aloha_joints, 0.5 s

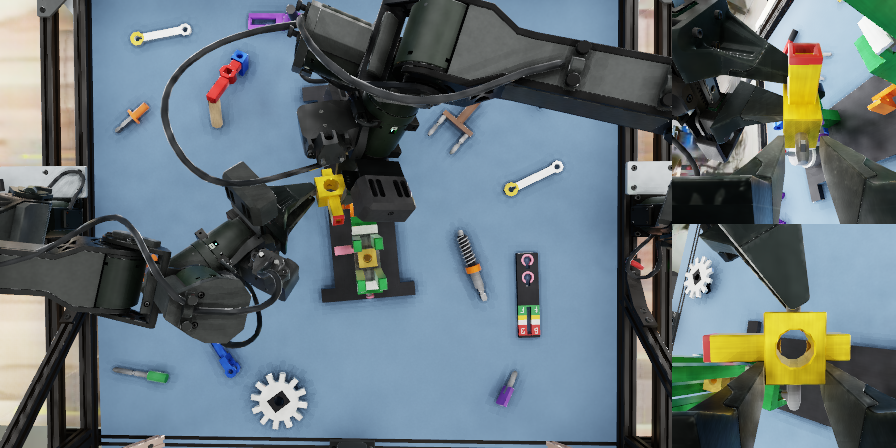R joints -18 124 110 -65 -39 -20, 40 7 160, -56 34 -75, 83 23 -51, 31. L joints -13 88 47 5 -44 41, 28 58 167, 54 -73 -43, -54 9 -84, 21. Camera 4 2 697, -2 3 -100, 0 -100 -3
[-0.234, 1.543, 0.812, 0.081, -0.765, 0.722, 0.26, -0.318, 2.158, 1.922, -1.134, -0.688, -0.343, 0.39]

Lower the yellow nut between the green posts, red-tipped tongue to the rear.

[-0.236, 1.544, 0.813, 0.085, -0.769, 0.724, 0.00, -0.318, 2.159, 1.922, -1.133, -0.688, -0.344, 0.00]
